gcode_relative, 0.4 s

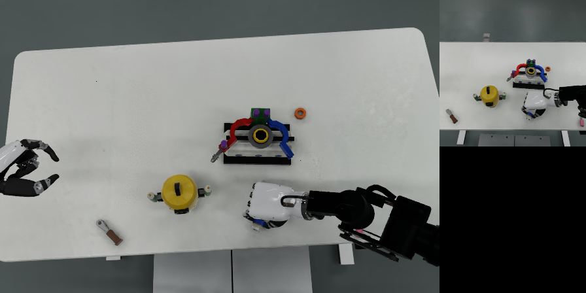R 263 -67 25, -46 21 -86, 42 91 -1, 29, tips -42 125 188, -45 173 205, -49 122 152, -69 128 142, -89 134 133. L 349 346 220, 10 -86 -50, 99 12 1, 26, tips 37 98 198, 41 159 210, 44 111 155, 65 115 148, 87 119 142. Camera 158 27 959, 30 0 -95, 0 -100 0

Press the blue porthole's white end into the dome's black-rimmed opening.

T1 G91 G1 X0.1 Y-0.7 Z20.1 A0.0 B0.0 C0.0 S0.0
T2 G91 G1 X0.0 Y0.0 Z0.0 A0.0 B0.0 C0.0 S30.6
